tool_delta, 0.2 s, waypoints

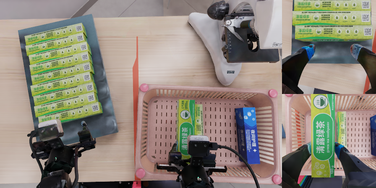R 126 567 -66, 2 84 54, 100 0 -4, 41. L -209 587 -21, -16 77 62, 97 0 24, 79. Camera 714, 0 99 13, 100 0 0

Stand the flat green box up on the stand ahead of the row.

R500500500500500500459 L500500500500500500498
